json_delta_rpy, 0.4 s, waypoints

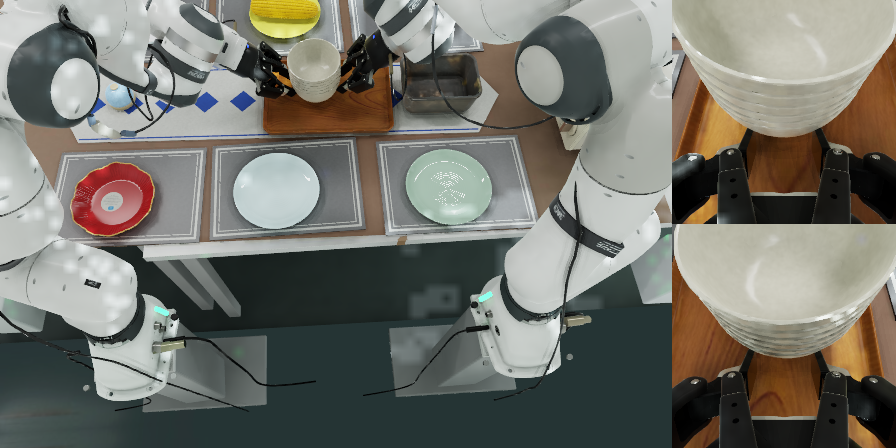R 510 -64 47, 3 65 -76, 100 -3 2, 47. L 513 56 39, 2 -73 -69, -100 -2 -2, 47. Camera -257 -12 931, 41 -2 -91, -5 -100 0

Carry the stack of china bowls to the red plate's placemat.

{"right": {"position": {"x": 1.0, "y": 28.1, "z": 18.8}, "rotation": {"roll": 1.3, "pitch": 0.8, "yaw": 1.4}}, "left": {"position": {"x": -1.4, "y": -21.9, "z": 21.0}, "rotation": {"roll": -0.7, "pitch": 1.0, "yaw": -0.3}}}
